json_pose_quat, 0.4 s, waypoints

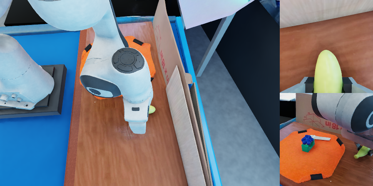R 400 -125 24, 14 -1 -99, -14 -99 0, 32. Camera 367 -372 631, 4 46 -89, 100 -7 1
{"arm": {"position": [0.400, -0.125, 0.024], "rotation": [0.003, 0.995, -0.068, 0.070], "gripper": 0.032}}

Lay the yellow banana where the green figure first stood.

{"arm": {"position": [0.399, -0.126, 0.022], "rotation": [0.005, 0.995, -0.070, 0.070], "gripper": 0.029}}
